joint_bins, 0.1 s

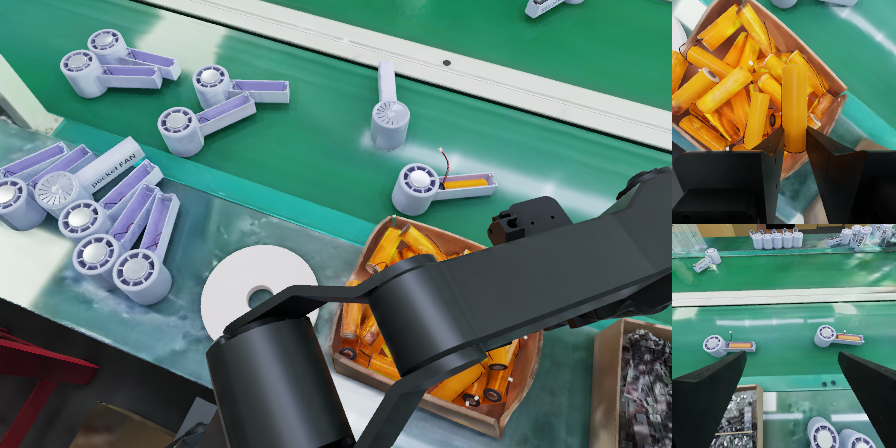R joints 0 70 73 -44 -1 1, 353 -311 279, 75 0 -66, -1 -100 -2, 86. L joints -46 111 97 -76 -13 -86, 280 74 129, 17 16 -97, 64 -77 -2, 16. Camera 58 190 614, 43 18 -88, 38 -92 0

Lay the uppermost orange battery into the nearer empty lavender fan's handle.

128 128 128 128 128 128 255 130 128 128 129 129 127 32
